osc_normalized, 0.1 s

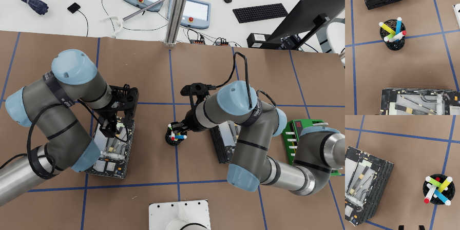R 360 41 300, 5 25 -97, 22 -95 -23, 24. L 398 242 290, -5 -25 -97, -98 19 0, 88. Camera 149 195 980, 36 -18 -92, -7 -98 17

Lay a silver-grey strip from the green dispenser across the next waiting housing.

[0.003, 0.000, 0.000, 0.000, 0.000, 0.000, 0.43, 0.000, 0.000, 0.000, 0.000, 0.000, 0.000, -1.00]
